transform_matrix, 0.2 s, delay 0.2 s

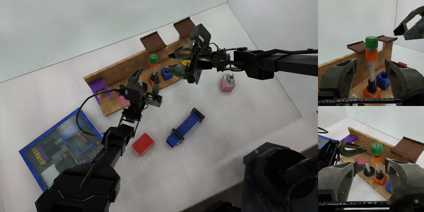R 449 -196 202, 66 63 -42, 64 -76 -14, 48. L 477 -131 151, 66 -75 0, -75 -66 -1, 52. Camera 153 15 763, 31 -17 -94, -51 -86 -1
right matrix: 0.406 0.637 0.655 0.449 0.180 -0.759 0.626 -0.196 0.896 -0.136 -0.423 0.202; gripper: 0.048
left matrix: -0.004 -0.753 0.658 0.477 -0.007 -0.658 -0.753 -0.131 1.000 -0.007 -0.002 0.151; gripper: 0.052

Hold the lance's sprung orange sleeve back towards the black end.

right matrix: 0.432 0.634 0.642 0.459 0.253 -0.768 0.589 -0.195 0.866 -0.092 -0.492 0.209
left matrix: -0.003 -0.754 0.657 0.477 -0.007 -0.657 -0.754 -0.132 1.000 -0.007 -0.003 0.151
